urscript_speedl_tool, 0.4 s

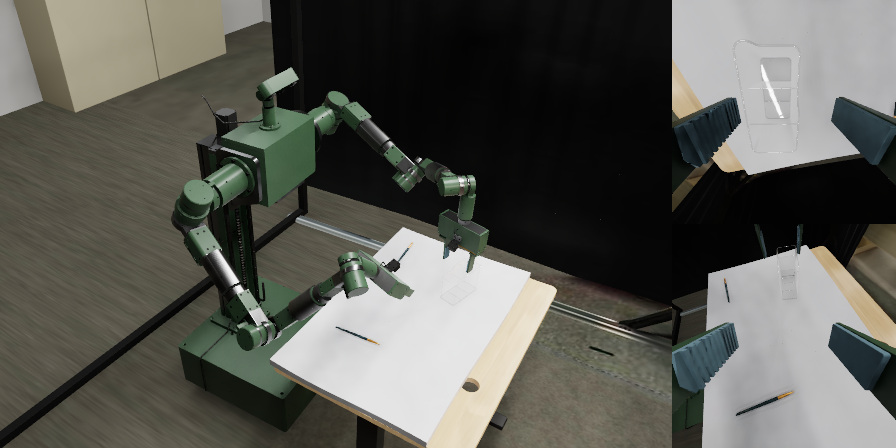R 174 1078 1281, 51 69 51, 64 10 -76, 86. L 385 1151 1474, 0 100 1, -67 -1 74, 86. Base. Head 0 50. Camera 1280, 0 56 83, 100 0 0

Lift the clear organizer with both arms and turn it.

speedl(in_tool([0.007, 0.004, 0.013, 0.02, 0.03, -0.03]), a=5) # right
rq_move(2) # right
speedl(in_tool([-0.004, -0.016, 0.000, 0.00, 0.00, 0.00]), a=5) # left
rq_move(1) # left
set_base([0.000, 0.000, 0.000])
set_head([0.00, 0.00])
